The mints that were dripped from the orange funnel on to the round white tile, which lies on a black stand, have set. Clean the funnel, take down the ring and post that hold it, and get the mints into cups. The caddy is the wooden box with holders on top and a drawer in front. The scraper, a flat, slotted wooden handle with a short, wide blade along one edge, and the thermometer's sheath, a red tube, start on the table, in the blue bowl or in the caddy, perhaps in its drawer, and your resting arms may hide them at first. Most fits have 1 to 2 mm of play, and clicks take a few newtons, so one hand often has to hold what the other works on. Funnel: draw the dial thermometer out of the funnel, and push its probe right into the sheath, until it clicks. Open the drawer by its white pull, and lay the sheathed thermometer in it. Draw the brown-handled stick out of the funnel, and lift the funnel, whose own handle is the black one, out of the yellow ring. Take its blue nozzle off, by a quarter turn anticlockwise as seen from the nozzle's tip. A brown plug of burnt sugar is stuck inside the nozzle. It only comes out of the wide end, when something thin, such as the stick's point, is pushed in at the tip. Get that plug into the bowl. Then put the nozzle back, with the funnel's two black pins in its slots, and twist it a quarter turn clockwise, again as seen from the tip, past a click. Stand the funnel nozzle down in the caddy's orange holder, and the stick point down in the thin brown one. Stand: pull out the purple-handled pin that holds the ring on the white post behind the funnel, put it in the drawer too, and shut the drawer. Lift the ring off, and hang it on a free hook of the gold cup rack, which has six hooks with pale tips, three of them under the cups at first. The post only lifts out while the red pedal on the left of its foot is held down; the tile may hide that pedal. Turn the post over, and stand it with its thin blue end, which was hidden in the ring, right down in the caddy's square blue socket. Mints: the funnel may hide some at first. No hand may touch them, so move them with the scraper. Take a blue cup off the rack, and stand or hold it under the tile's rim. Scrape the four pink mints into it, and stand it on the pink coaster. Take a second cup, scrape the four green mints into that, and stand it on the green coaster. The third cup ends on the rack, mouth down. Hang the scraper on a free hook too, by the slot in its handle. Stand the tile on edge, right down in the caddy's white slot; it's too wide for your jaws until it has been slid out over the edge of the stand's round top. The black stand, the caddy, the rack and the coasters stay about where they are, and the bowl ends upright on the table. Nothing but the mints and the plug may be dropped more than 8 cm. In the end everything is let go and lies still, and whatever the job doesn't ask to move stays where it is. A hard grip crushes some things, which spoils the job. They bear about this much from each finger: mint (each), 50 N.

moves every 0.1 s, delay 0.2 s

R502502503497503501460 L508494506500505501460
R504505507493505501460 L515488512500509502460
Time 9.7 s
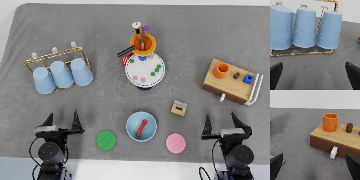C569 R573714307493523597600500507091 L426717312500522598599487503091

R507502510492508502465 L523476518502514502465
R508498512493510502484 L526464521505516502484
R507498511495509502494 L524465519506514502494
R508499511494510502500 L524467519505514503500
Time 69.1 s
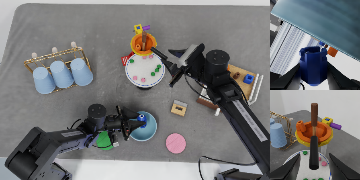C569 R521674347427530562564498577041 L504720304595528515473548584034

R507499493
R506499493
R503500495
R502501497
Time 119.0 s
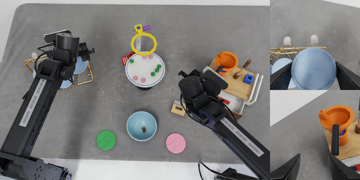C569 R557693340531550581580532449041 L437684359483570569597499524060

R478495515501486517500
R478494517501486517500
R477494518501486517500
R477494518501486516500
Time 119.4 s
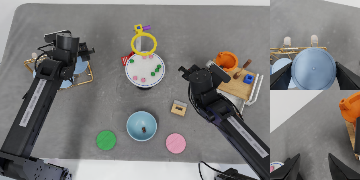C569 R551691345507554584578549462041 L437684359483570569597499524060

R478494517502487516500
R482494513502490513500
R485495510501492510500
R484494512501491510500
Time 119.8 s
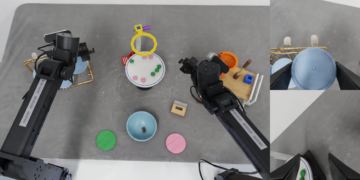C569 R545690351484552584571565474041 L437684359483570569597499524060

R482494515501490512500
R479493517502488515500
R478491518502487517500
R477490518502486518500
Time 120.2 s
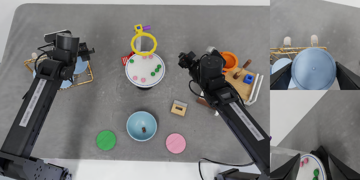C569 R540689356468548582564575481041 L437684359483570569597499524060

R477490518502486518500
R477490517502486518500
R477490516502486518500
R477490515503486518500
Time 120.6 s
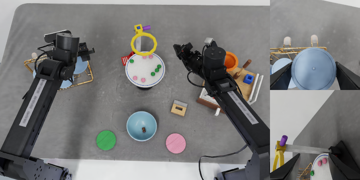C569 R533688364447537576548587490041 L437684359483570569597499524060

R478490514503486518500
R480489513502486518500
R482489511502487516500
R486492506502490512500
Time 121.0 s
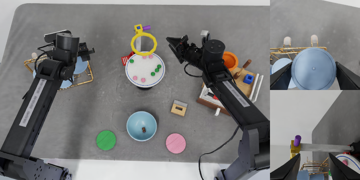C569 R526686371429522567528596498041 L437684359483570569597499524060

R488493504502492510500
R490494505502493509500
R491495504502493507500
R492496503501493506500
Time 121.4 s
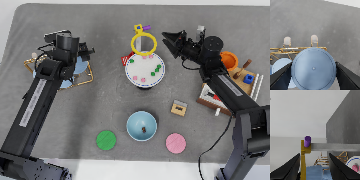C569 R521684374420509560512599502041 L437684359483570569597499524060

R494497502501495505500
R494498502501495505500
R493498503501495506500
R493498502501495505500
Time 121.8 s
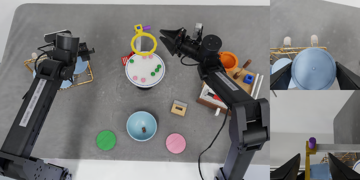C569 R519683376417502555504600503041 L437684359483570569597499524060

R495498500501496503500
R497499499501497501500
R497500499
R498502499
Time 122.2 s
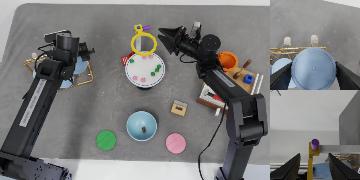C569 R518682377415497552498600503041 L437684359483570569597499524060

R498502499
R498502498
R498501499
hold
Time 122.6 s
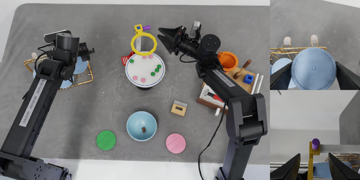C569 R518682377414497551498600504041 L437684359483570569597499524060

hold
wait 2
R492500504504500502500
R484500508507499503500
R478500512506499503500
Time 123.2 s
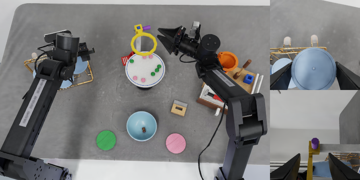C569 R517682377414496551498600505041 L437684359483570569597499524060

R475497514504500503500
R480496513502501502500
R484498511
R492500508
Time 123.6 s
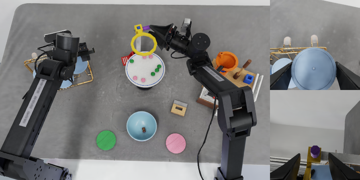C569 R508682381413490548495599513041 L437684359483570569597499524060

R498502504
R501503502498501500460
R501503502499501500460
R501503502499501500474
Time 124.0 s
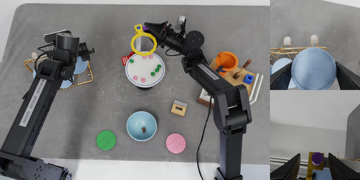C569 R505681383413489548494599514034 L437684359483570569597499524060

R501501501499501500487
R501501501499501500487
R501501501499501500487
R508501503
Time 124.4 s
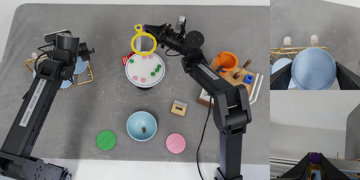C569 R505681383413489548495599513013 L437684359483570569597499524060

R515501505
R521501506
R520501505
R515500503
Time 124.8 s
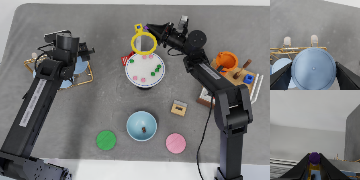C569 R509682385414489549495599513013 L437684359483570569597499524060

R508500501
R507500501
R507500501
R508499502
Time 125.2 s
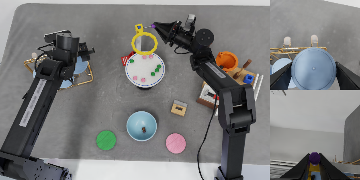C569 R514682386414490550495599512013 L437684359483570569597499524060

R508499502
R507499501
R507499501
R505499501
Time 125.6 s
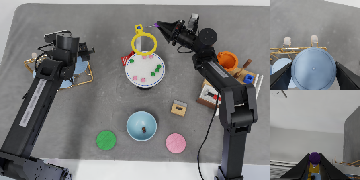C569 R517682387414490550495599512013 L437684359483570569597499524060

R502499500
hold
hold
hold
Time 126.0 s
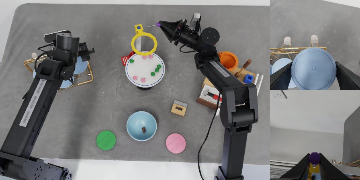C569 R519682388414490550495599512013 L437684359483570569597499524060

hold
hold
hold
R508501490496502499490 L508498494499501496490
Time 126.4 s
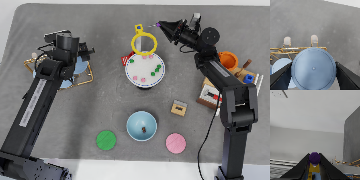C569 R519682387414489550495599512013 L437684359483570569597499524060

R517501480492505499490 L516495489499502491490
R523499473490506498490 L522493484498503487490
R525497472490508498490 L525491482498504485490
R525500472488508498490 L525491481498504485490
R525502473487508497490 L526492480498503485490
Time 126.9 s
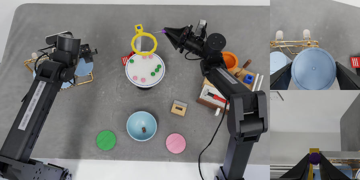C569 R525682379416496554496600502013 L443683355492573568597490522060

R526503473487508497490 L527492480498503484490
R525504475488508497490 L526491481498503484490
R525506475487508497490 L526492480498503484490
R527506473486509497490 L528492479497504483490
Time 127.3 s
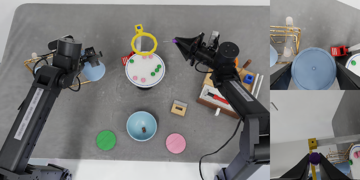C569 R534682368422507562498599486013 L452680348508574567594473519060

R524506476487508497490 L525493481497503485490
R524507477487508497490 L523494482497503486490
R526509475485508496490 L522494481498503487490
R523507478487507497490 L519494484498503489490
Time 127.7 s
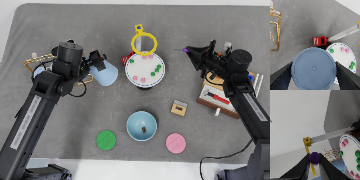C569 R543683359428520567498595470013 L462677342524573564588456517060

R524508478487507497490 L515494489499502490490
R527510475485508496490 L513495490499502492490
R522508479488507496490 L510496492499502494490
R522508479487507497490 L516494488499502490490
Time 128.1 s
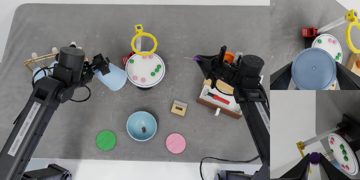C569 R553686351436533569497589454013 L468675337535571562582446516060

R526508477485509497490 L523492483499503486490
R522506481488507497490 L520491485499503488490
R521507480488507496490 L523490483499504486490
R525509477486508496490 L527490480498504484490
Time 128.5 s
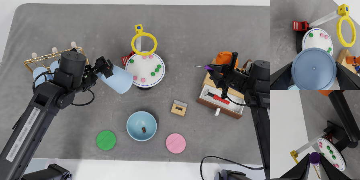C569 R562688343444547568494580440013 L474673333544567560576437516060

R522507480488507497490 L523490482498503486490
R521511480487507497490 L525488482498503485490
R524513478485507497490 L528488480498503483490
R521511481488506497490 L523489483499503485490
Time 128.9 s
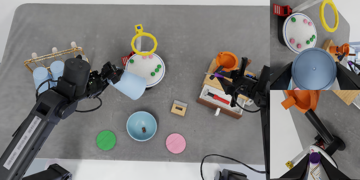C569 R570691337452559565490570429013 L483670327557560556565425515060

R521516481487507497490 L523488483499504484490
R524520480485508496490 L526488481498504483490
R521517484487507496490 L522489483498503486490
R519520485488506497490 L516489487499502489490
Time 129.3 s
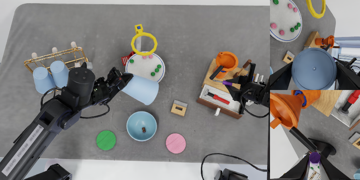C569 R579696331459570558484558420013 L492667320568550553550415515060

R521524486487507497490 L513491489499502491490
R520524486487507497490 L511493491500502492490
R519527487486506497490 L505495494500501495490
R519530488486506498490 L501496497
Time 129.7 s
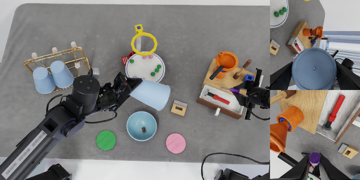C569 R587704326466579550478545414013 L499664315576542550539409516060

R520531488486507497490 L500497497
R517533489488506497490 L500497497
R514536491490505498490 L500497497
R512533493492505498490 L500497498
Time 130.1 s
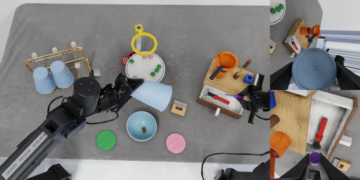C569 R594715324471587540472532409013 L500664315577540550537409516060

R507533495495503498490 L500498498
R503535496498502498490
R502524496
R502515498
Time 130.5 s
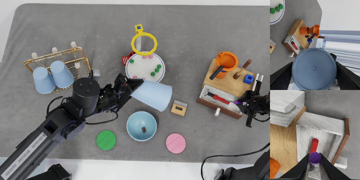C569 R598728322474590534469525408013 L500663314577539550537408516060

R501513499
R500511496
R500505496
R500501496498500500514
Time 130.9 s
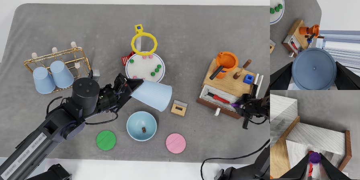C569 R598735322474590535469526409013 L500663314577539550536408516060

R500501495498500500509
R499501495498500500505
R499501495
R499500496
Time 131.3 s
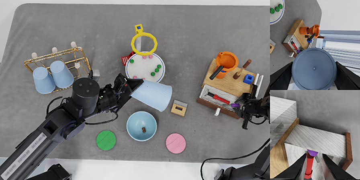C569 R598736322474590535468526409022 L500663314577539550536408516060

R500500497
R501490497
R502480497
R503474497
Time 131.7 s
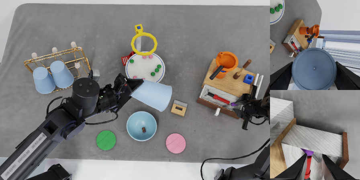C569 R598735321474591533468524408021 L500663314577539550536408516060

R502477496
R501481496
R501485497
R501488498
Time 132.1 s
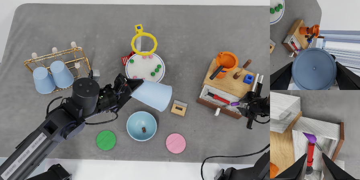C569 R599727320475591533468525409021 L500663314577539550536408516060

R501490499
R501491499
R501491499
R501491499
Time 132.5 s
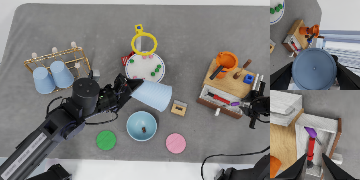C569 R599723319475591533468524408021 L500663314577539550536408516060

R501490500
R500492500
R500495500
R500498500
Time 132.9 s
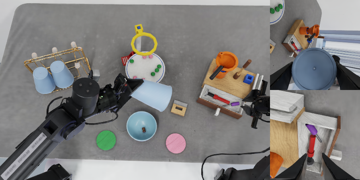C569 R600720319475591533468524408021 L500663314577539550536408516060

R500498501
R500498501
R500498501
R500498501
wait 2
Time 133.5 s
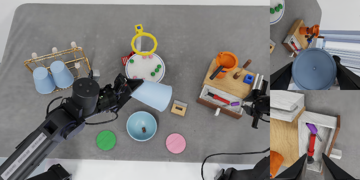C569 R600719319475591533468524408021 L500663314577539550536408516060

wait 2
R494503497499501497479
R487506494498502494479
R486508493498503493492
R488509494498503493500
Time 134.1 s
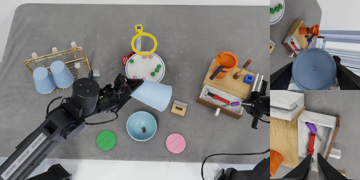C569 R598719318476592533469525408004 L500663314577539550536408516060

R495506496503483489500
R499503499507463485500
R502501501510450482500
R501501501510446481500
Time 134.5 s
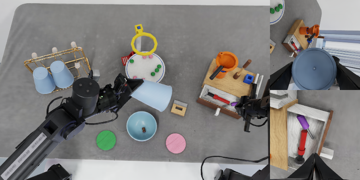C569 R593721316482593531483528406000 L500663314577539550536408516060

R501501501510445481500
R501500501510444481500
R501500501510444481500
R500501501510444481500
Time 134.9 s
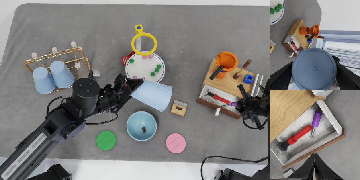C569 R593721316482593531550536421000 L500663314577539550536408516060

R491506496505465484500
R481510492501486487500
R474513488498499487500
R473513488498504486500
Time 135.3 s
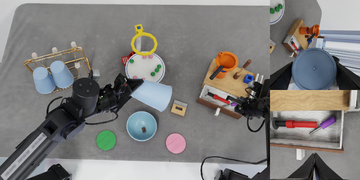C569 R590722314486595529589525463000 L500663314577539550536408516060

R481510491499506489500
R486508494500506492500
R487508495500505492500
R488516497500505493500
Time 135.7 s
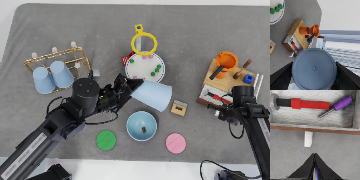C569 R580727310500597525592509463000 L500663314577539550536408516060

R491522499500505494500
R498522507501504497500
R504518515502502498500
R510510524
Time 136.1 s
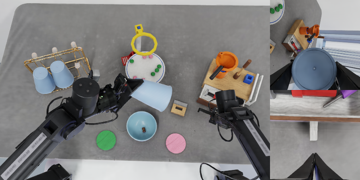C569 R575733308509597523591501460000 L500663314577539550536408516060

R513504529
R513499532
R513498534
R512498531
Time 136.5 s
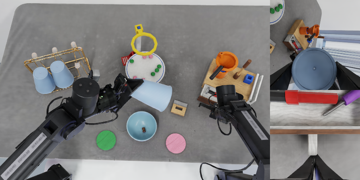C569 R579737315510597522591500458000 L500663314577539550536408516060

R511499529
R508499523
R506499519
R503499512
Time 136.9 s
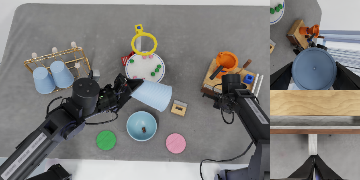C569 R583737324510597522591500458000 L500663314577539550536408516060

R501499508
R501499506
R500500506
R496491497
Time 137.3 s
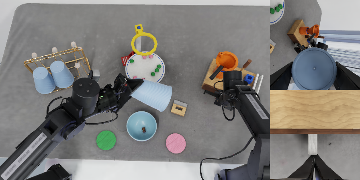C569 R584737327510597522591500458000 L500663314577539550536408516060

R493481488
R491477481
R491481477
R495491484
R499498491
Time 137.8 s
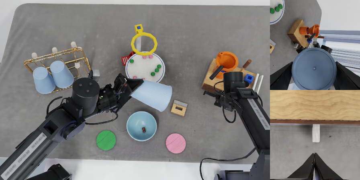C569 R582729323510596526591502459000 L500663314577539550536408516060

R500502496
R500502498
R500501498
R500501498
